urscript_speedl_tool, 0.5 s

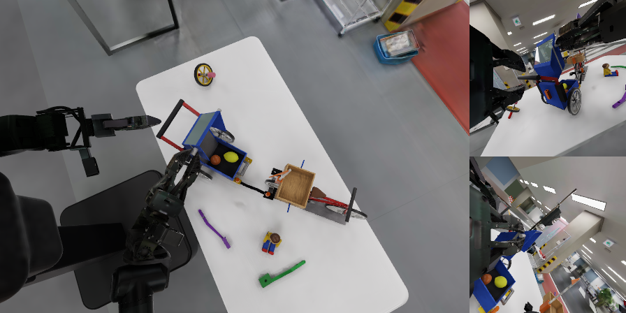R -113 594 157, 47 0 88, 67 65 -36, 15. L -230 643 269, 88 38 27, -44 87 22, 37. Camera 899, 0 97 24, 100 0 0

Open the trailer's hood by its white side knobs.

speedl(in_tool([-0.012, -0.025, 0.000, 0.00, 0.00, -0.10]), a=5) # right
rq_move(216) # right
speedl(in_tool([0.000, 0.000, 0.000, 0.00, 0.00, 0.00]), a=5) # left
rq_move(151) # left
